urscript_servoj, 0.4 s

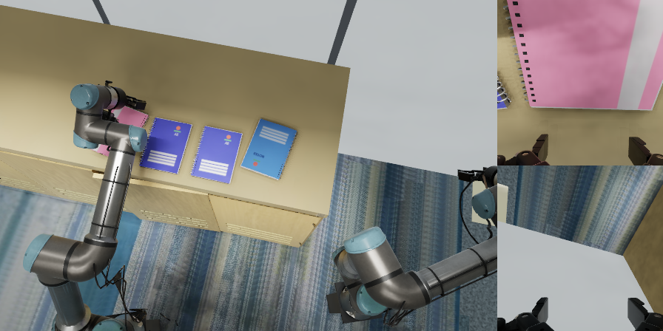R joints 15 -97 91 -92 -62 -70, 370 -861 405, 48 0 -88, 3 100 2, 88. L joints 70 -60 46 -106 -96 10, 799 297 440, 43 -26 -87, 52 86 0, 88. Camera 6 -21 1753, 34 -5 -94, -14 -99 0
servoj([0.2629, -1.6954, 1.5898, -1.6079, -1.0907, -1.2304]) # right
rq_move(0) # right
servoj([1.2228, -1.0427, 0.8052, -1.8474, -1.6719, 0.1719]) # left
rq_move(0) # left

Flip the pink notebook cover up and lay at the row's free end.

servoj([1.2261, -1.0383, 0.8019, -1.8451, -1.6752, 0.1728]) # left
